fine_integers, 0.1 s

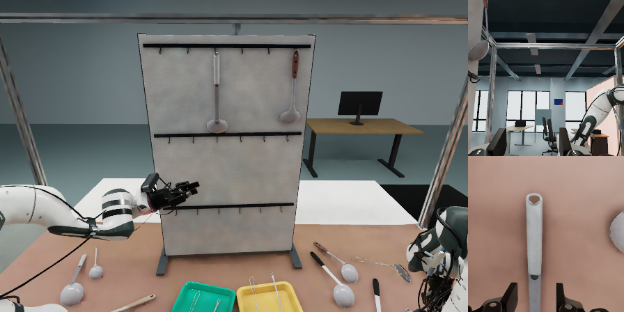R 331 -782 107, -13 -5 -99, 29 -96 1, 39. L 476 157 562, 2 -94 34, -100 -2 0, 51. Camera -394 -2 1057, 92 1 -38, 2 -100 0
33127,-78216,10735,30733,4560,-2050,3883,47556,15683,56156,9606,-9418,13648,5150

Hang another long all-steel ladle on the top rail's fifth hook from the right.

32575,-77684,7648,30785,4547,-2074,3950,47571,15559,55992,9664,-9499,13654,5141
